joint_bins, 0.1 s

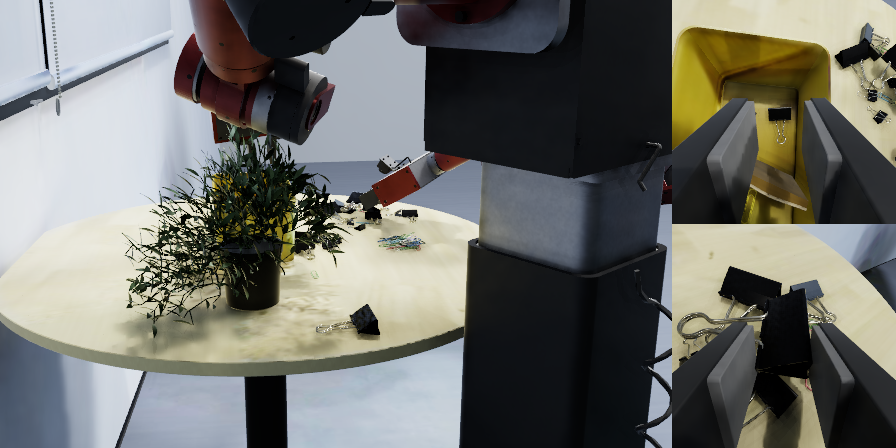R joints 123 -83 28 68 -20 -43 -121, 560 -230 43, 84 17 -52, 27 -96 12, 26. L joints -134 -118 142 -50 -7 64 -33, 578 2 148, 46 -35 -82, -47 -88 12, 22. Camera -503 771 411, 73 -63 -28, -65 -76 0

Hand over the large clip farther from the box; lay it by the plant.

129 129 128 132 132 124 125 44 128 128 129 128 127 128 128 66
